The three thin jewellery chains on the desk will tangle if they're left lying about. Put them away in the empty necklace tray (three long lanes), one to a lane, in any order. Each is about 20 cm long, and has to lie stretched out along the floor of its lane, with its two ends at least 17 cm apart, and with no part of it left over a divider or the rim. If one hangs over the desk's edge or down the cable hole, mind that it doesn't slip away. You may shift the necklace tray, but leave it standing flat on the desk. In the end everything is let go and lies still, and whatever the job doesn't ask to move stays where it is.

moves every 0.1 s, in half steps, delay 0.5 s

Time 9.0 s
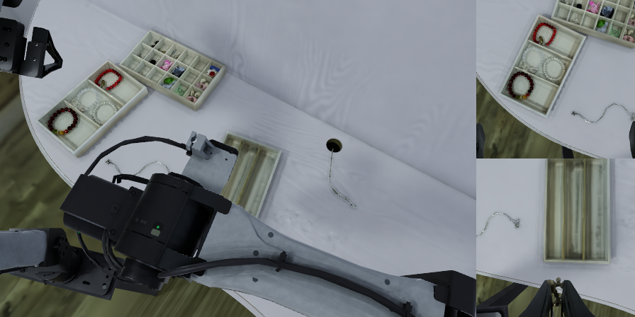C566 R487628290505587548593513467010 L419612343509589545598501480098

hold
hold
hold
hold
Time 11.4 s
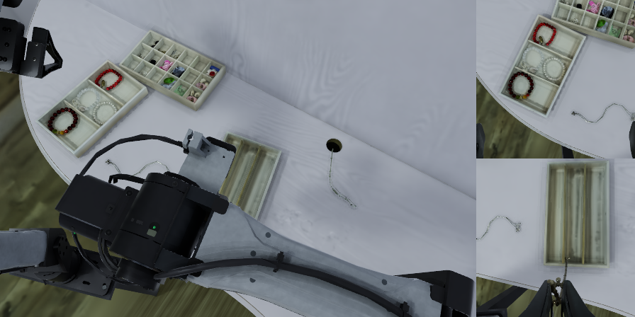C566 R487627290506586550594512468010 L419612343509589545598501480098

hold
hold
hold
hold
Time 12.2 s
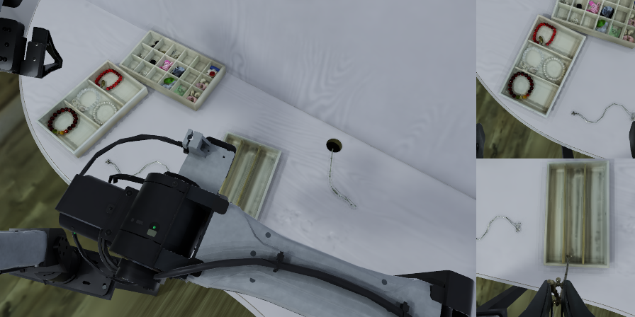C566 R487627290506586550594512468010 L419612343509589545598501480098

hold
hold
hold
hold
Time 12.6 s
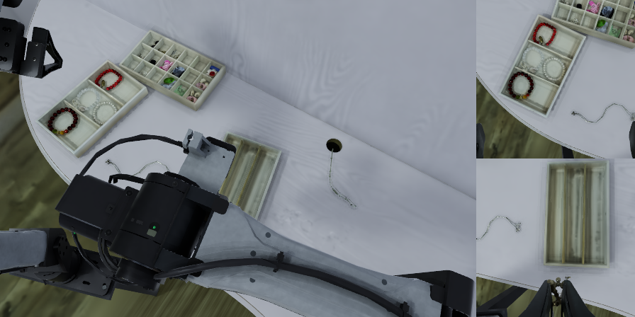C566 R487627290506586550594512468010 L419612343509589545598501480098

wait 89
R503504495
R505506488
R507524481
R512536478
R515536493499502504491
R514528512498502507491
R517522541493502511491
R523522562491502511491
R534538584484502509491
R536552590481498508491
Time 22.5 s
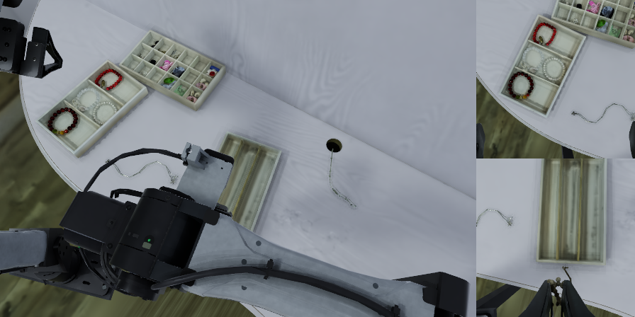C566 R488633288509587549595508469010 L419612343509589545598501480098

R534568590477494507491
R529586589476492505491
R524604585474490504491
R521618582471490502491
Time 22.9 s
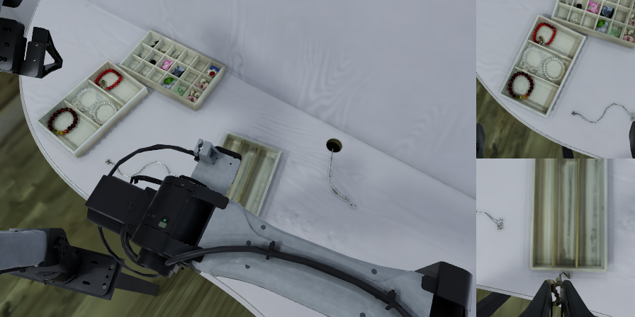C566 R490640293509589545594508466010 L419612343509589545598501480098

R518614574474490504491
R517606570476492505491
R515590564479492506491
R514578560481492506491
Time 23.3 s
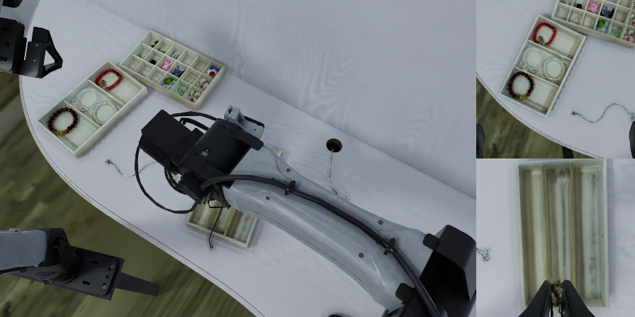C566 R498649309508593535592506461010 L419612343509589545598501480098

R512560559487494506491
R510548553492494507491
R511534545495494506491
R510524541497494505491
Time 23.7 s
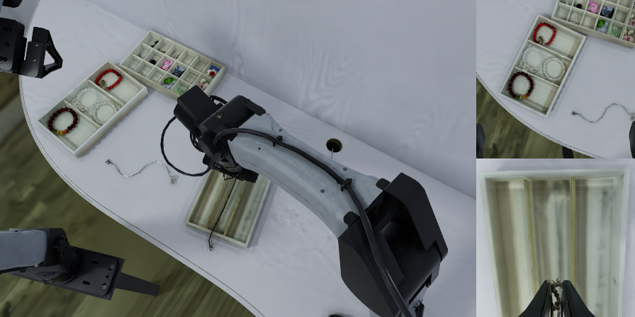C566 R503668321509597521592500461010 L419612343509589545598501480098

R510514533
R508510527
R507506517
R505506509
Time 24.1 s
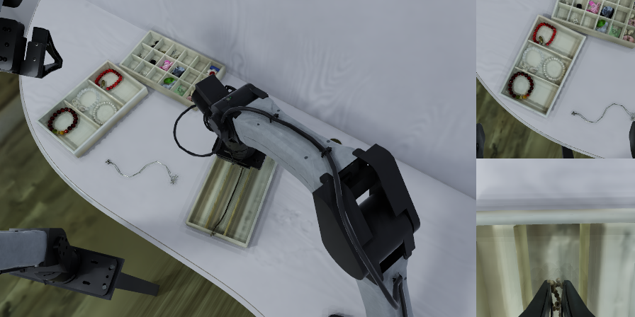C566 R505679329508599514592498462010 L419612343509589545598501480098

R504506507
R504506507
R504504507
R504506507
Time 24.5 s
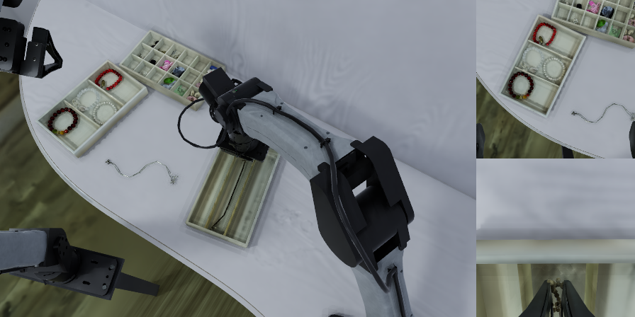C566 R506681334506599514593499463010 L419612343509589545598501480098

R506504505
R503504503
hold
hold
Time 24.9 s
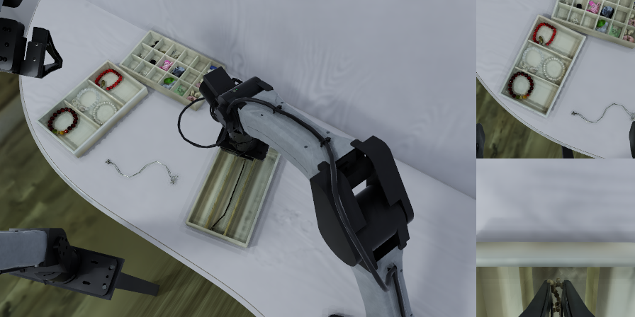C566 R506681334506599514593499464010 L419612343509589545598501480098

hold
hold
hold
hold
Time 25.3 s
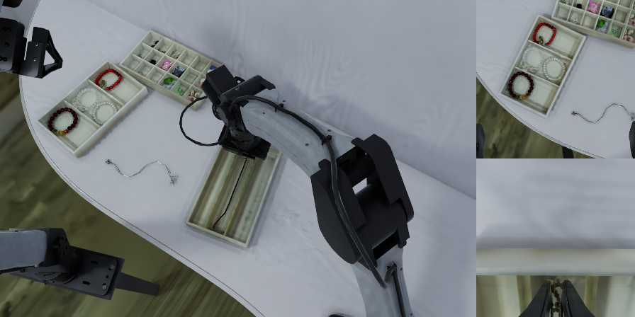C566 R507681335505599513593500464010 L419612343509589545598501480098

R501498502
R501498504
R502498506
R504500505
R507502502499500498514
R506502500499502498508
R506502498499500498506
R506502498
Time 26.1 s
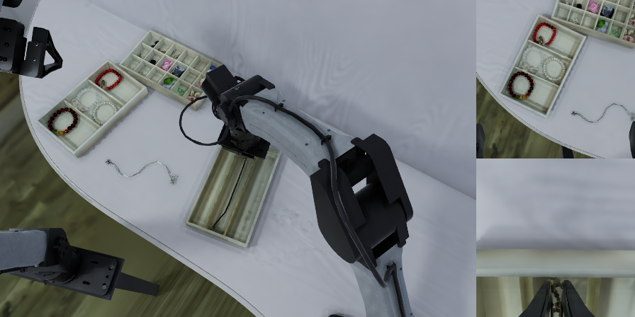C566 R506681335505599513593500464010 L419612343509589545598501480098

R506502498
R506502498
R506502498
R504486499
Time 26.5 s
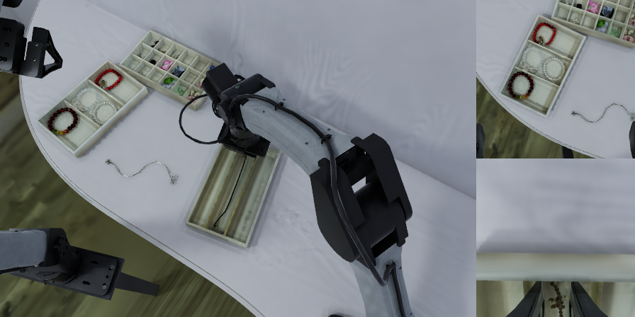C566 R506681336505599514593500464019 L419612343509589545598501480098

R503470497
R521440487498512501500
R538414480499522502500
R580408455498556509500
R610400435500584515500
R628420419499608519519
R624446420499620519519
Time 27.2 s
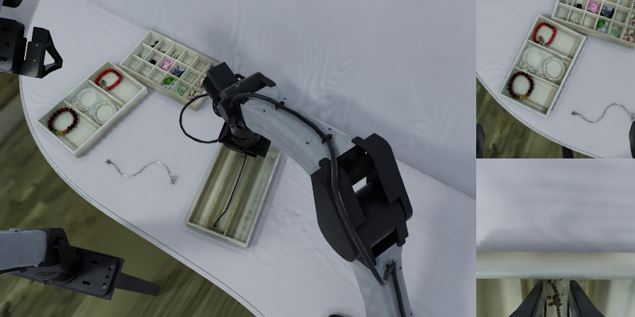C566 R507680336505599513593499464018 L419612343509589545598501480098

R615478423498626520510
R605494426497630518500
R606508430498628515500
R609516431500628515500
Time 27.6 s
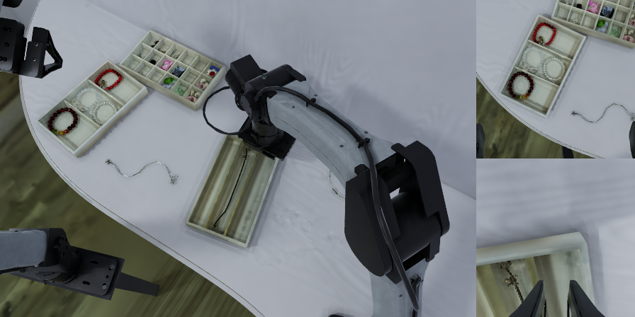C566 R521671329507599509581500442022 L419612343509589545598501480098

R595526440502606512500
R577534451503586510500
R542528475506554506500
R521522487507532504500
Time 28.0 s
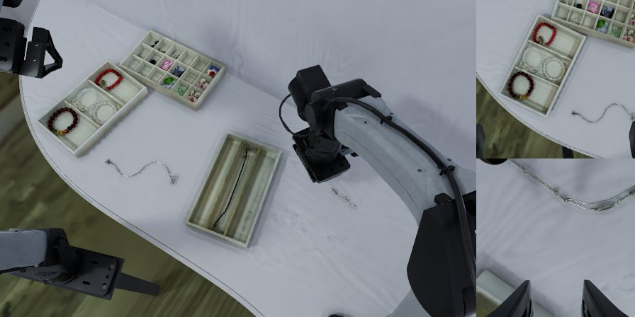C566 R543669316505600501533500406036 L419612343509589545598501480098

R504506501509516503500
R499494502509510503500
R497488503507506504500
R498488499505506503500
